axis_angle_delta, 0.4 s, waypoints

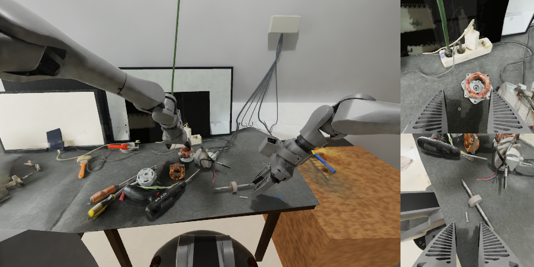R 211 -194 76, 13 41 -90, 95 -32 0, 52. L 443 130 101, 55 -3 -83, -5 -100 1, 97. Base. Camera -242 22 563, 87 0 -49, 1 -100 1

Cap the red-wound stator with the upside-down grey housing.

right position: -0.4 -1.6 1.4; rotation: 0.95 -0.32 -0.03 6.7; gripper: 5.4
left position: -7.1 5.9 0.0; rotation: -0.09 -0.15 0.98 9.9; gripper: 9.8
base: 0.0 0.0 0.0
